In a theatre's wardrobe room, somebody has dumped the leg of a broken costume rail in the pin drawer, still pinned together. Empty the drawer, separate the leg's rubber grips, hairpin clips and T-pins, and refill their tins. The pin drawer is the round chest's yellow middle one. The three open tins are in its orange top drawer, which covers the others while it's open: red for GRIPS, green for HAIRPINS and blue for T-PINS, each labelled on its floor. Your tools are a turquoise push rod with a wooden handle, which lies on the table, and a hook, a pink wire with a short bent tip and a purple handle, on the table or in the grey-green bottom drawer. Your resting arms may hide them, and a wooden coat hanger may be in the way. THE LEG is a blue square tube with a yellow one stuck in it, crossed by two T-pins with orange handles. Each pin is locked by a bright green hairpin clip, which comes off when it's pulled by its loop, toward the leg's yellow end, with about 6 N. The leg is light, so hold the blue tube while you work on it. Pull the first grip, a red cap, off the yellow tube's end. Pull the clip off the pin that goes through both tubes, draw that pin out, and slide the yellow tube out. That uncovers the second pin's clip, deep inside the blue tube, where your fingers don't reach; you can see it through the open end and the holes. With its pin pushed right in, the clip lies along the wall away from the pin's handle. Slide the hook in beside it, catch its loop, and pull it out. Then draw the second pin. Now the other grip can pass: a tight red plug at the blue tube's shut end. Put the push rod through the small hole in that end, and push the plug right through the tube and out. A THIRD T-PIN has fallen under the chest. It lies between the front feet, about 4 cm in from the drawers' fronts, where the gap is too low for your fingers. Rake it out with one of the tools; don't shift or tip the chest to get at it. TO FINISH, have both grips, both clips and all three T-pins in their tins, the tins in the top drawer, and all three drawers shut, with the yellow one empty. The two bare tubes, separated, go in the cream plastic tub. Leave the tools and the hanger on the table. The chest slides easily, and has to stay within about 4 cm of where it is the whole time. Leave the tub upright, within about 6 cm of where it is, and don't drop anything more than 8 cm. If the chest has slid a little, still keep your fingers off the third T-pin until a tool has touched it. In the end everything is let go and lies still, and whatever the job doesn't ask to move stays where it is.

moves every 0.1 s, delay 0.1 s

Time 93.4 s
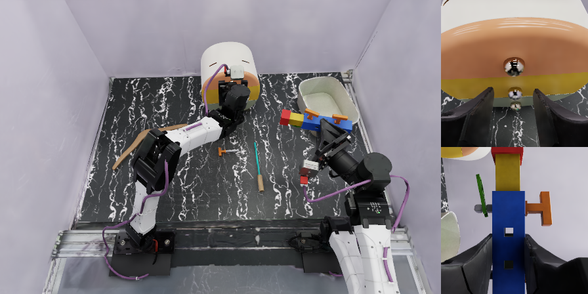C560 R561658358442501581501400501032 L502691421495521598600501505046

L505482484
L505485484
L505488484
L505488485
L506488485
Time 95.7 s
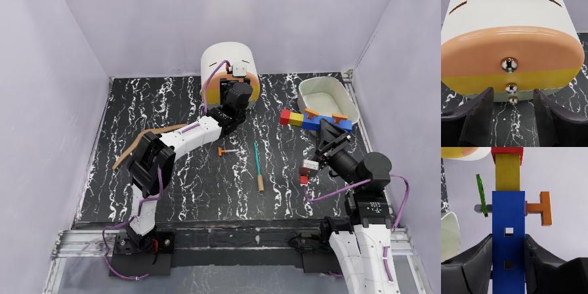C560 R561658358442501581501400501032 L503685417497522597600502503046

hold
hold
hold
hold
hold
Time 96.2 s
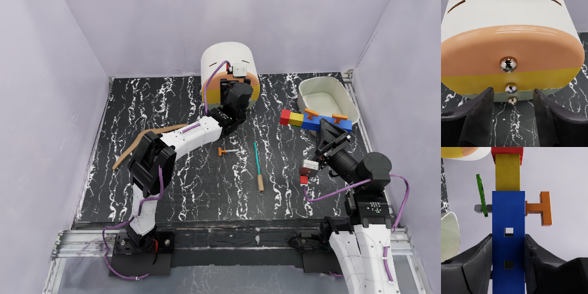C560 R561658358442501581501400501032 L504686417497522597600502503046

hold
L499500507
L498500512
L498500516
L497499518
L496498517499500500494
L497497515499501500494
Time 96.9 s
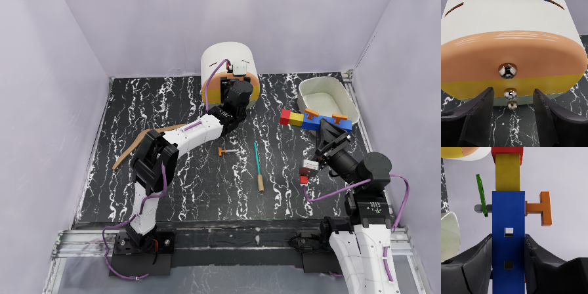C560 R561658358442501581501400501032 L503687421495522597600501504046

L499497513499502500495
L499500511
L498502511498502502500
L498503509498502502500
L498503506498502502500
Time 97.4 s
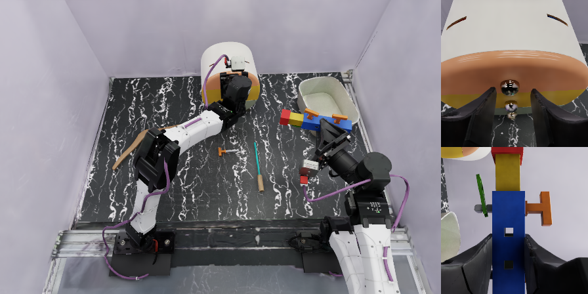C560 R561658358442501581501400501032 L503685425495521598600499506041

L498502504498502502500
L499501503498502502500
L499501503498502502500
L499501503498502502500
L499501503498502502500
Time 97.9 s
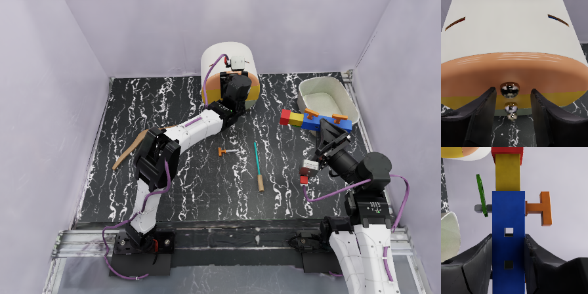C560 R561658358442501581501400501032 L503685425495521598600499505041

L499502502
L499502500
hold
hold
hold
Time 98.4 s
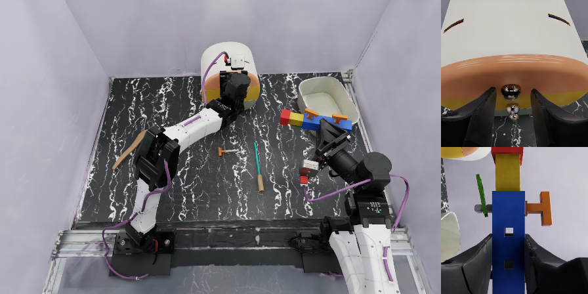C560 R561658358442501581501400501032 L502686426496523597600501504041

hold
L500500500500499500460
L500500500500499500460
L500500500500500500474
L502500500500500499479
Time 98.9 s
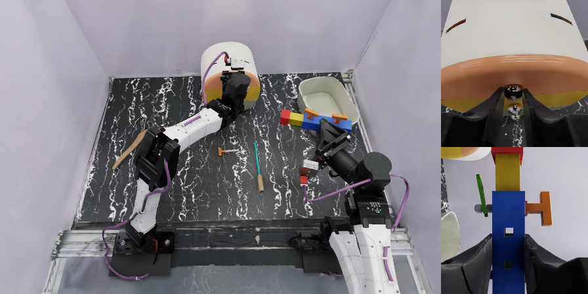C560 R561658358442501581501400501032 L502686426496523597600502504022

L502500500500500499479
L501500500500500499479
L503500485
L504500470
L504500469
L503501459
L503500454
L502500459
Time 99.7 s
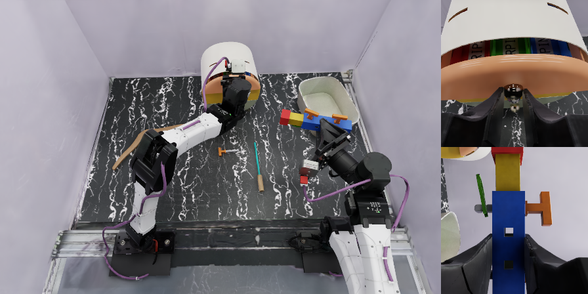C560 R561658358442501581501400501032 L503686420496522597600502504022

L503500457
L503500461
L502500460
L501499468
L501499471
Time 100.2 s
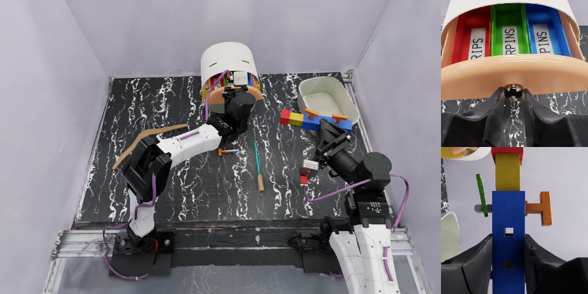C560 R561658358442501581501400501032 L504686408495522597600502504022

L501499474
L501499473
L500499474
L500499477
L500499478
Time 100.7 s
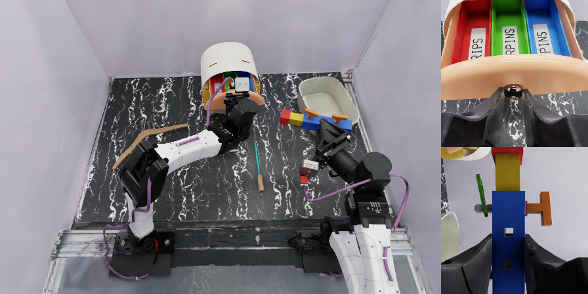C560 R561658358442501581501400501032 L505686402495522597600502505022

L500499479
L500499478
L499498480
L499498483
L499499486
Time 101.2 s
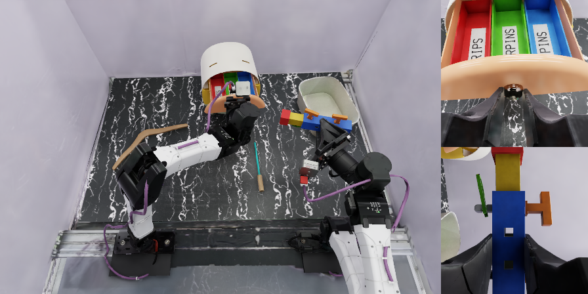C560 R561658358442501581501400501032 L505686398495522597600502505022

L499498488
L499499488
L499499490
L498498494
L498498498
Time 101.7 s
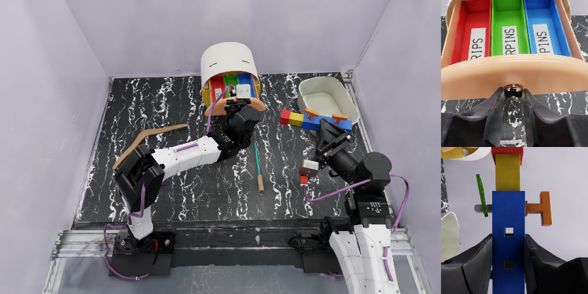C560 R561658358442501581501400501032 L505686395495523597600502504022

L499498500
L499499501
L499498501
L499498501
L499498501
L499499501
L499499501
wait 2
L500499500501500500519
L500498500501500500519
L500499500501500500517
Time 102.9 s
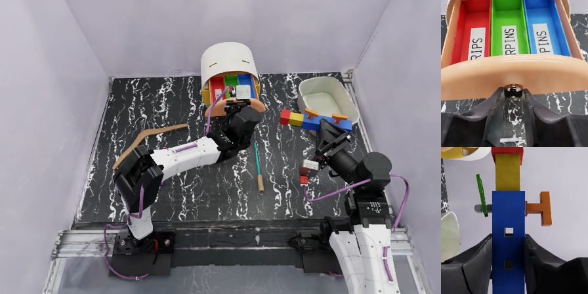C560 R561658358441501581501400501032 L505686395496523597600502504030

L500499501
hold
hold
L501499502
L502498487500501500500
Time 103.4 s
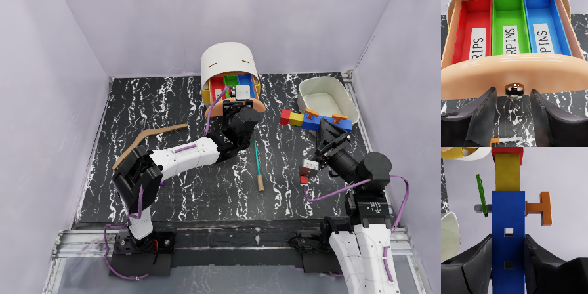C560 R561658358441501581501400501032 L505686395496523597600502504040

L503498472
L503490468497509498500
L502480471496515495500
R487501498500492500490 L497473481494520493500
R473502496500485500490 L497473488492523493500
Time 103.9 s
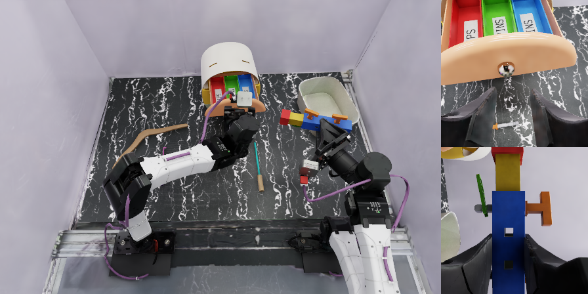C560 R560658358441501581501400501032 L507681385507523597600499493040

R461502495500478500490 L497479490491525495500
R455503495500475500490 L499486488490527497500
R456504495500475500490 L500487483490529499506
R457504495501475500490 L499485480490531499506
R456503493501475500490 L496480476491531498506
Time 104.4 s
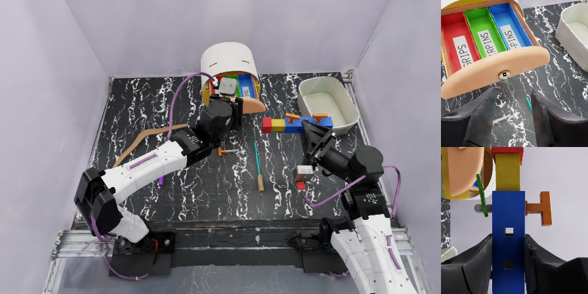C560 R546658356422501563500400502032 L504669382535527590594488467043

R456504493501475500490 L495475473492532497500
R458504492501475500490 L494470468493531497500
R460502492501476501490 L493467463494531497500
R471499493502482501490 L495476468495526498500
R474496492503483501490 L493480466496524499506
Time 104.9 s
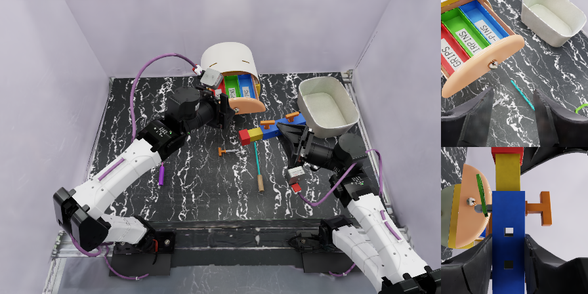C560 R530661355407503536499400504032 L498658374562530573578480441046

R475494492503484501490 L490484463496522500506
R474493491503483501490 L487483461496522501500
R472495491502483501490 L483481457498520502500
R473498491501483501490 L482481454500518502500
R473499492501483501490 L482487452500516504500
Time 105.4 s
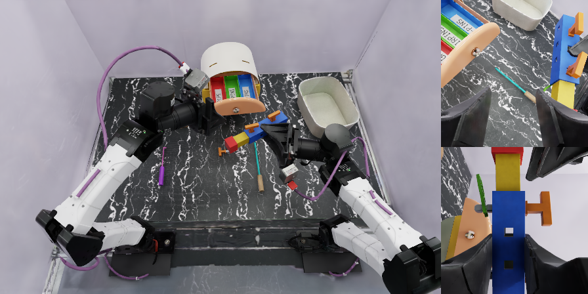C560 R519661354401502516498400503032 L492651361576530557564478426052

R481498493501487501490 L487494464499513504500
R490498495500492501490 L488501465499509506500
R498497495500497501490 L489508465500506508500
R500498496 L487512459500504509500
R500500497 L489511467500502508500
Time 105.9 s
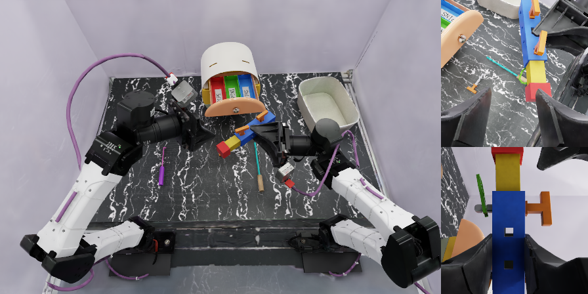C560 R514661353400501504499400500032 L486647347581531549555483418052

R500501497 L491522471500497511500
R500502498 L494531478499493513500
R501501498 L496537480499492515500
R501502499 L493533486499490514500
R501502499 L491522497500488510500
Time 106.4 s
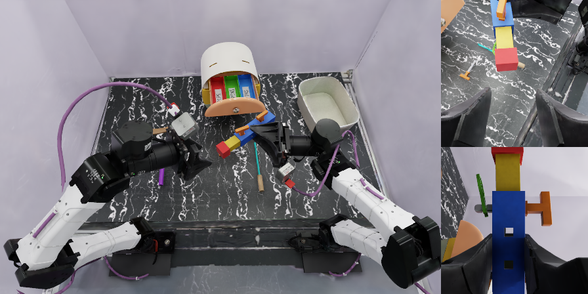C560 R513660352400500503500400501032 L485651330581536546552493415052

R500503500 L497519506499488507500
R500504501 L503518512498489506500
R500504501 L508517513498491505500
R500503501 L511513511498493504500
R500502501 L513511510498494503500
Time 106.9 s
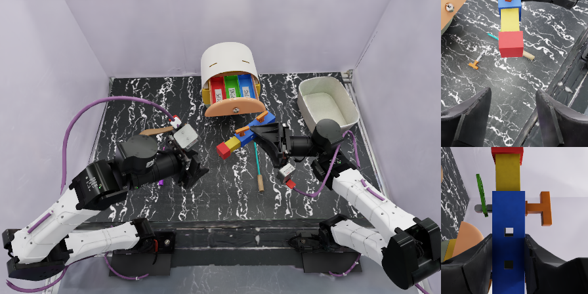C560 R514660352400500503500400502032 L483656329575540553558499419052

R500502501 L514509510498494502500
L514508510499495501500
L514508509499495501500
L512506508499496501500
L510504507498496500500
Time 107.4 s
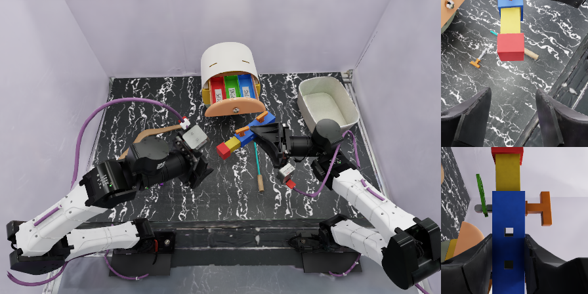C560 R514661352400501503499400502032 L485658330572542555560501420052

L508503506498497500500
L507502506498497500500
L507503505498497500500
L507502505498497500500
L506501505498497499500
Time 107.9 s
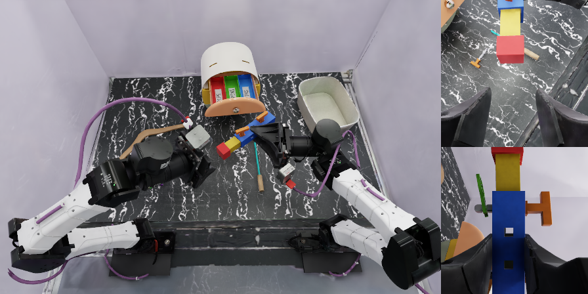C560 R514661352400501503499400502032 L486659331571543556562501421052

L504500503
L502497501
L500497500
L499495499
L498496499
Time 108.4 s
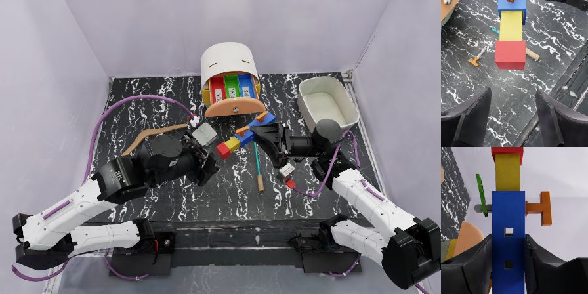C560 R514661352400501503499400502032 L489661333569545557563500423052

L498496499
L499497499
L499498499
hold
hold
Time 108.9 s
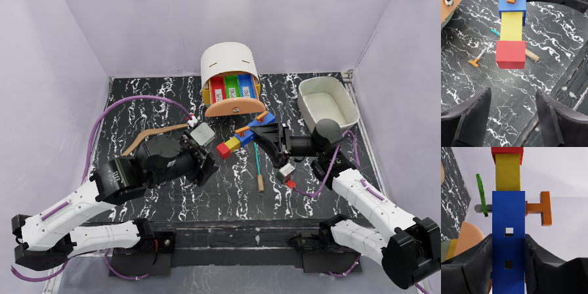C560 R513661352400501503499400502032 L488660332569544557563500423052

hold
L506500506500502498500
L511501512499503495500
L517502516499504494500
L521506517499504495500
L525512514499505499500
L525513512499505500500
L518513510499504501500
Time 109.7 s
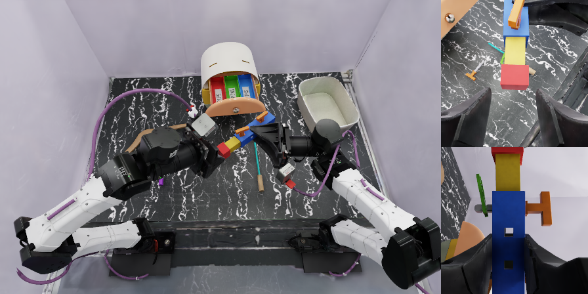C560 R513661352400501503499400502032 L493658337573538557563495422052

L511511507499503502500
L504508503
L502508501
L502509501500502502460
L502509501500502502460
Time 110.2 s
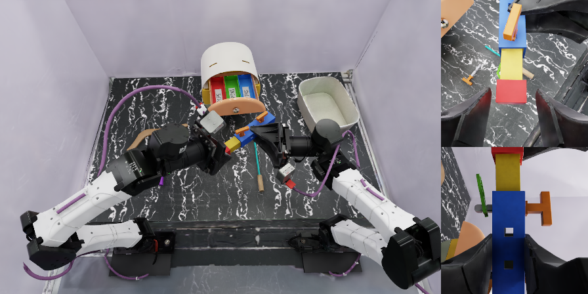C560 R514661352400501503499400502032 L496659339574538556562494422047

L501509501500502502460
L501509501499501502470
L500508500499501502470
R500497498 L500506499499501502470
R505497509501505500490 L495513495497501505490
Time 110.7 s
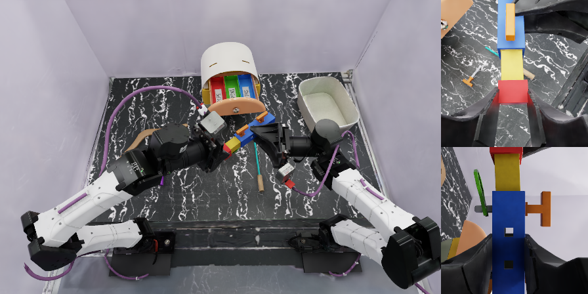C560 R514662352400501504499400503032 L497660340574538555561495421032

R510496519501511500490 L489520490494501509490
R510496520501511500490 L484521487494501509490
R510495520501512501490 L479522483494501509490
R510494521501512501490 L475522480494501509490
R511494522501513501490 L472523477493501510490
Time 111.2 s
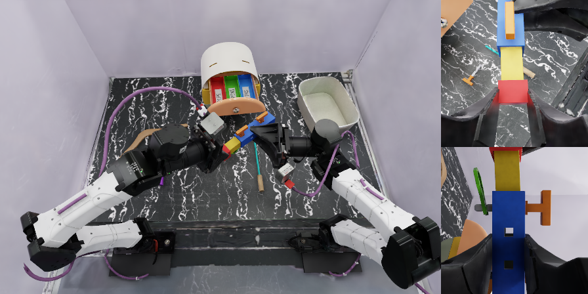C560 R514662353400502504498400503032 L496660339574538555561495421032

R512494524501514501490 L470524476493501511490
R513493524501514501490 L471525476492501511490
R507494511501506501490 L478513483496500506490
R501495500501500501490 L485500488499500500490
R498495493501496500490 L490492492502499497490
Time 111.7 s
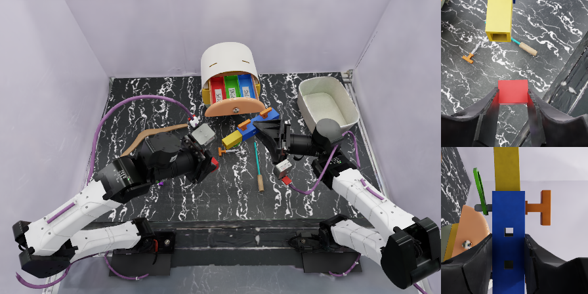C560 R516662357401501514499400503032 L487666334571547552561496421032

R498496493500496500490 L494492494502499497490
R498496493500495500490 L496492496502499497490
R497496491500495500490 L497492497502499497490
R496496490500494500490 L496491498502498497490
R496496489500493500490 L496489498503498496490
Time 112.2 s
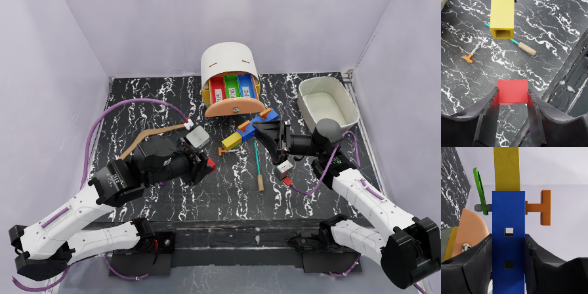C560 R515662356401501511499400502032 L486665332572545552560496420032

R495497487500493500490 L496487498503498495490
R495497488500493500490 L497488498503498495490
R496496491500495500490 L498489498502498495490
R497496493500496500490 L499490499502498496490
R498496495 L500491500502498497490
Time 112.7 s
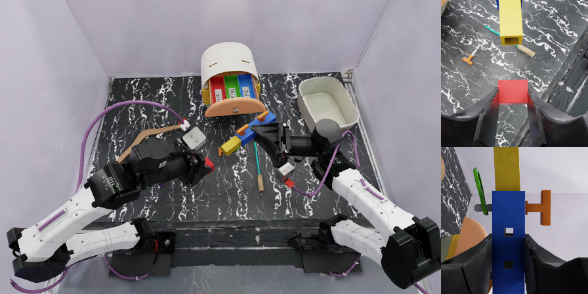C560 R514662353400501505499400502032 L485664331573543553560495420032

R498496496 L500491500502498497490
R498496497 L500491501501498497490
R499496497 L499492501501498497490
R499496497 L498493502501498497490
R499496498 L498493501501498497490
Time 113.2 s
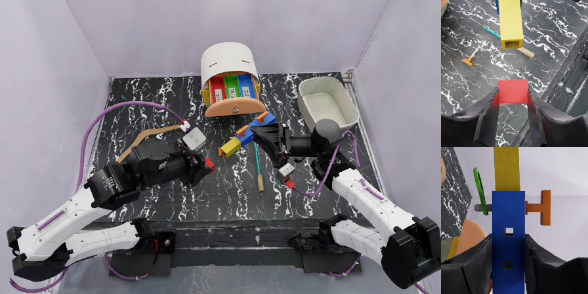C560 R514662352400501504499400502032 L485663331574542553560496420032

R500496499 L499495501
R500497500 L500497501
R500498500
hold
hold
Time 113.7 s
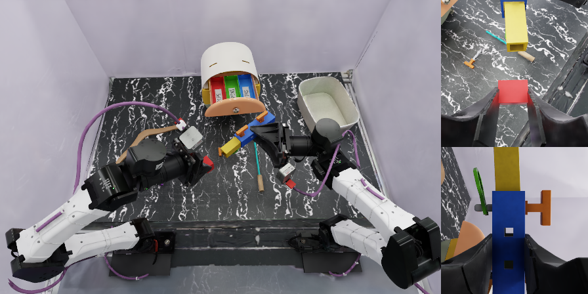C560 R514661352400501503499400502032 L485662331574539555561495421032

hold
hold
hold
L495499513500504501490
L490499527500507501490
L486499538501510502490
